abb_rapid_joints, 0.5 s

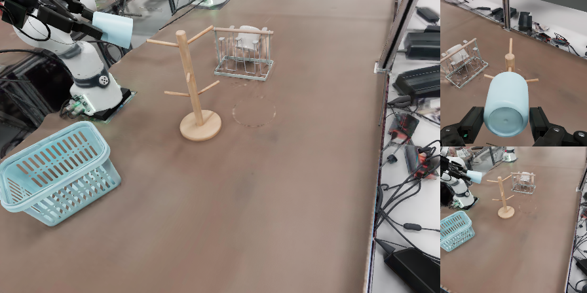R joints -11 -68 -35 -160 13 114 -73, 299 -105 397, 57 47 -68, 63 -77 0, 58. Camera 840 -536 643, -36 56 -75, 90 41 -12
MoveAbsJ [-11.3,-68.3,-34.9,-159.9,13.1,113.7,-73.1], vmax, fine, tool0;
g_MoveTo 58.4;

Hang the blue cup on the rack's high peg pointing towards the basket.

MoveAbsJ [-7.7,-66.6,-34.6,-163.4,13.5,120.3,-73.4], vmax, fine, tool0;
g_MoveTo 18.2;
